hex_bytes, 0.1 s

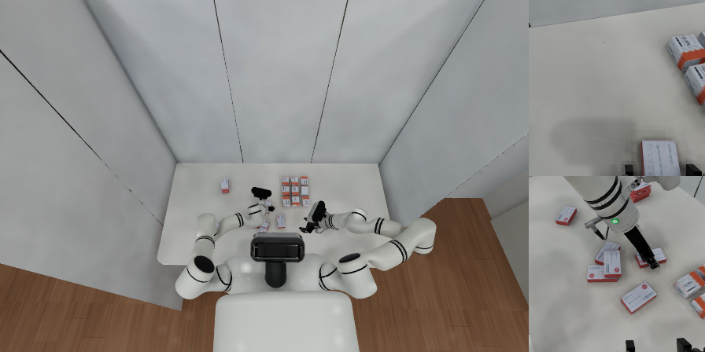R 160 1238 451, -48 84 25, 46 0 89, 48. L -22 1372 600, 12 87 48, 97 0 -25, 59. Camera 1396, -2 87 50, 100 2 0

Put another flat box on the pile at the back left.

80080080080080080029A7FD802812800800800110
